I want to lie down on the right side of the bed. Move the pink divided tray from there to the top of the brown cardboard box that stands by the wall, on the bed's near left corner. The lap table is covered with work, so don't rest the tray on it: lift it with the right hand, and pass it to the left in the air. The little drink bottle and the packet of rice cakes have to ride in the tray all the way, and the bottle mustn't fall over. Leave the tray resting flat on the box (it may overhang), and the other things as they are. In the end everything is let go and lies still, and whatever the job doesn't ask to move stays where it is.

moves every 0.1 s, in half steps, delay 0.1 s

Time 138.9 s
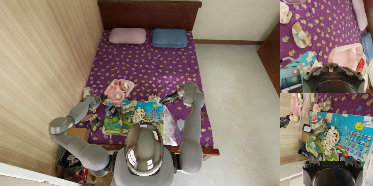C556 R546811428428569492567573513037e582702373 L416823461518568571545430556011e378727333

L446512496500468498491e490540465
L458514493498478500491
L463512487500478500491
L447512486500468500491
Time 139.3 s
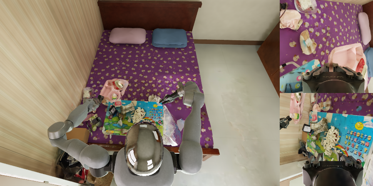C556 R546811428428569492567573513037e582702373 L406825460505568573533430563011e377732327

L461516483498480500491
L465514482500480500491
L452516477502470500491e498534468
L464518475500478500491
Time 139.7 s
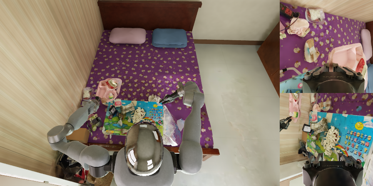C556 R546811428428569492567573513037e582702373 L396828456491568573520430568011e376737323

L468518472498478500491
L458516467500472500491
L466518470500478500491
L468520464500478500491
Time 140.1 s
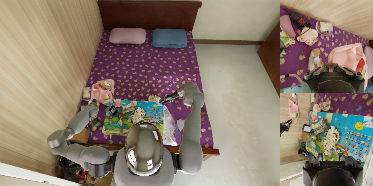C556 R546811428428569492567573513037e582702373 L387832450477568569507430571011e376742318

L461518459500474500491e502534466
L469522460500478500491
L473522456500478498491
L469522452500476500491
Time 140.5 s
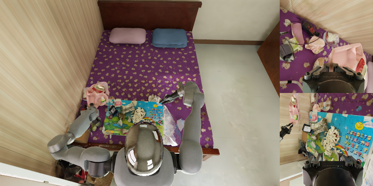C556 R546811428428569492567573513037e582702373 L379836441465569564494430571011e376748312

L467526450500476500491
L474526448500476500491e512538465
L472526446500476500491
L474528444500478500491
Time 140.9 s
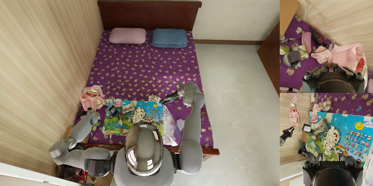C556 R546811428428569492567573513037e582702373 L372841430454569556480430569011e379755305

L472528442500478502491e570616417
L476534436500476498491e588618416
L473536434500474496491
L472528440502478500491
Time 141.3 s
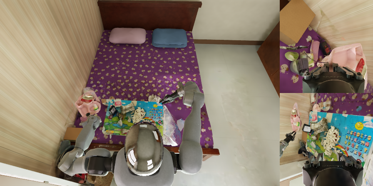C556 R546811428428569492567573513037e582702373 L367848417445569548470430565011e391773292

L476530440502478500491
L482536437500480498491e577552459
L482536439500480500491
L480538436498480500491
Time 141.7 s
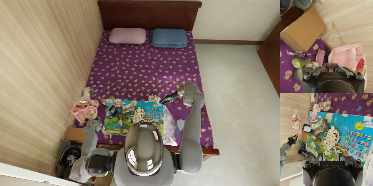C556 R546811428428569492567573513037e582702373 L363855405439568540460430559011e406785283

L482538439498482500491
L484540439500484502491
L488544441500484502491e572528479
L490546439498484500491e575526485
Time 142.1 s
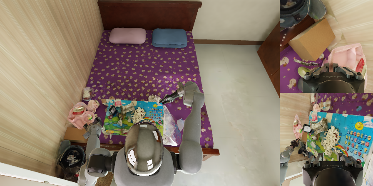C556 R546811428428569492567573513037e582702373 L360862393434568531453430553011e418791278

L494548441498484500491
L492548443500486502491
L496548450498488500491e560514496
L496532466498492500491e552512502
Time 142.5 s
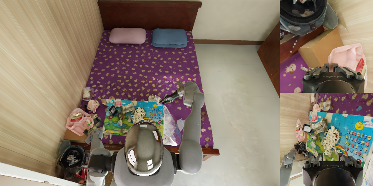C556 R546811428428569492567573513037e582702373 L359872381431568524447430548011e431794275

L502526478
L499522482500496502491
L502528478
L501524482498496502491e528506506
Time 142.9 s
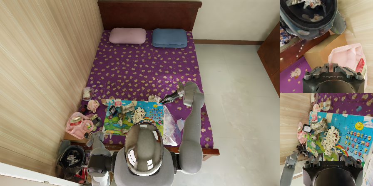C556 R546811428428569492567573513037e582702373 L360878376431569521445430546011e438796276

L499514488e528504508
L503514492
L499508492500498500491
L500508494
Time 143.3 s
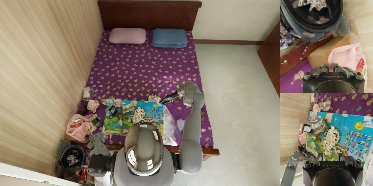C556 R546811428428569492567573513037e582702373 L360882373430569519444430545011e442797277

L500508496
L500508494
L500506494500498502491
L500504496
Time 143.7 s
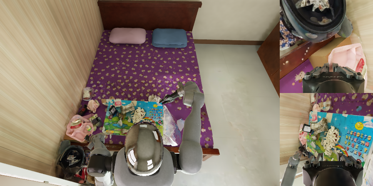C556 R546811428428569492567573513037e582702373 L360884372430569518443430544011e443797277

hold
hold
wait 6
L492512499502500498491
L484522497504500496491
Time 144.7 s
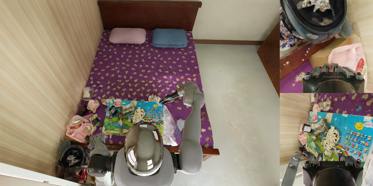C556 R546811428428569492567573513037e582702373 L360884372430569518443430543011e443797277

L481526491
L483522491502498498491
L490518495
L494510496
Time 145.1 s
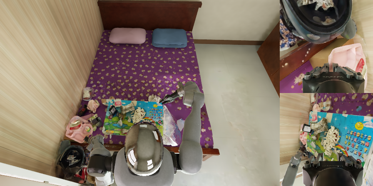C556 R546811428428569492567573513037e582702373 L357889371431569520442430541011e443797279

L496510498
L494510500
L494512496e486498501
L494512496e486498499
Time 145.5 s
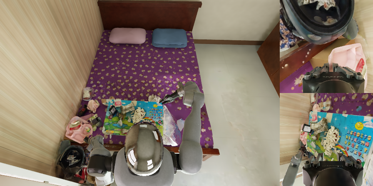C556 R546811428428569492567573513037e582702373 L356891371431569520442430541011e442797280

L494512496
L498512496
L500506498
L500504496
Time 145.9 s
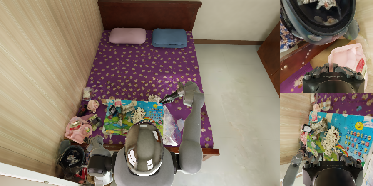C556 R546811428428569492567573513037e582702373 L355892371430569520442430541011e441797280

L500504496
L500504496
L500504496
L500504496
L502504496
L502504496
L500504496
L502502496
L502502496
L502502496
L500502498
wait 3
L502502498500500498516
L502500498500500498516
L510490495500500498513
L518474499
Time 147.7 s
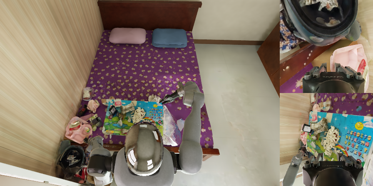C556 R546811428428569492567573513037e582702373 L356893369431570519441431541023e441797279

L532458498
L542446495
L542428495
L538412501
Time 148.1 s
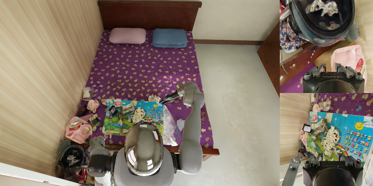C556 R546811428428569492567573513037e582702373 L362886365432571518440432542025e444796272

L519438509
L507472515
L501492508
L502494506
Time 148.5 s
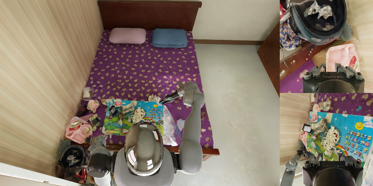C556 R546811428428569492567573513037e582702373 L366877365431570519441431541025e444795266

L502494506
L500496504
hold
hold
hold
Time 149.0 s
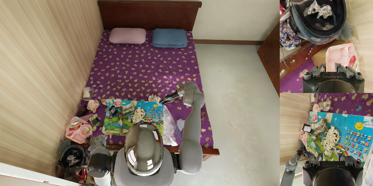C556 R546811428428569492567573513037e582702373 L366876366431570520441431541025e444795266

hold
hold
hold
hold
